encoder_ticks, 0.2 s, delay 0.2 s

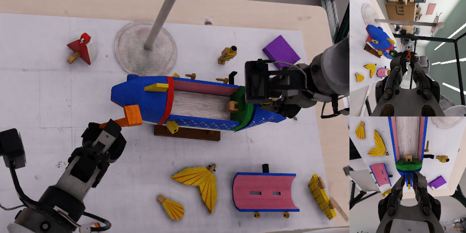R joints -23 -36 3 -98 -35 -33 54, 370 -193 165, 2 25 -97, 99 -11 -1, 22. L joints 85 -28 -22 -118 -25 -29 32, 288 121 271, 82 -55 -12, 13 -3 99, 5. Camera 147 199 852, 26 -28 -92, -8 -96 27
1792,1641,2083,930,1645,1670,2666,22,3017,1726,1799,706,1768,1718,2417,5

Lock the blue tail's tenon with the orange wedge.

1811,1665,2091,901,1672,1663,2688,23,2952,1700,1800,681,1694,1768,2300,0
